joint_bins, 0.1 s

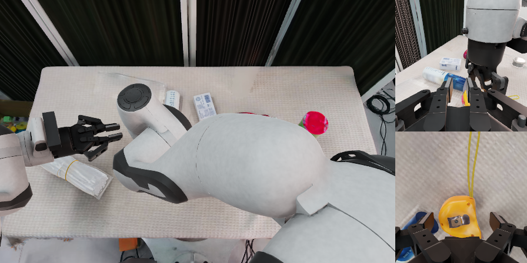R joints 27 29 14 -118 -11 145 140, 435 141 47, -2 -1 -100, -70 71 1, 85. L joints -13 16 42 -145 -84 96 110, 447 247 151, 39 -86 -31, -90 -43 4, 22. Camera 196 10 834, 37 1 -93, 6 -100 1

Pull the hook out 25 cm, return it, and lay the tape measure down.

128 129 128 128 128 129 128 254 128 128 128 128 128 128 128 65
